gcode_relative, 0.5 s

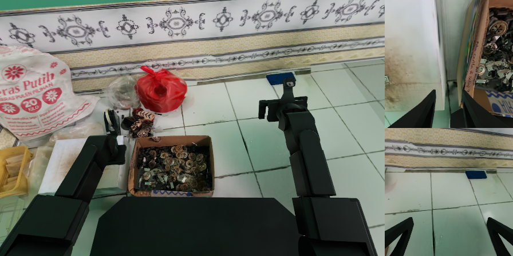R 611 -277 352, 85 -10 -52, -1 -99 17, 99. L 449 320 164, 1 1 -100, 7 -100 -1, 35. Base. Camera 218 25 835, 50 0 -86, 1 -100 1

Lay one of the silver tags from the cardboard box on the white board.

T1 G91 G1 X0.0 Y0.0 Z0.0 A0.0 B0.0 C0.0 S99.2
T2 G91 G1 X-7.4 Y-69.9 Z-5.8 A-0.3 B0.0 C3.4 S35.7
